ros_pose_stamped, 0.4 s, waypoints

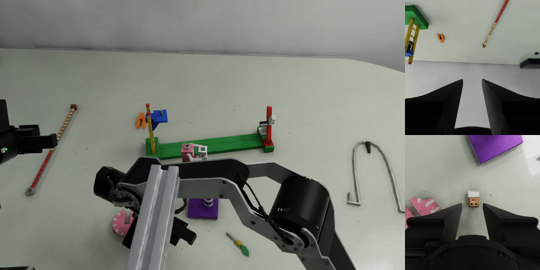R 184 69 40, 16 -7 -98, -43 -90 0, 34. L 260 325 259, 81 10 -58, -13 99 -1, 28. Camera -122 -37 708, 66 5 -75, 8 -100 0
right_pose: {position: {x: 0.1839, y: 0.0689, z: 0.0397}, orientation: {x: 0.972, y: -0.219, z: 0.087, w: 0.019}}
right_gripper: {position: 0.0342}
left_pose: {position: {x: 0.2596, y: 0.3246, z: 0.2588}, orientation: {x: -0.058, y: 0.886, z: 0.025, w: 0.460}}
left_gripper: {position: 0.0277}

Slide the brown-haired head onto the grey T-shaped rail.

right_pose: {position: {x: 0.1841, y: 0.0668, z: 0.0167}, orientation: {x: 0.970, y: -0.225, z: 0.087, w: 0.025}}
right_gripper: {position: 0.0345}
left_pose: {position: {x: 0.2596, y: 0.3246, z: 0.2588}, orientation: {x: -0.057, y: 0.886, z: 0.025, w: 0.460}}
left_gripper: {position: 0.0292}
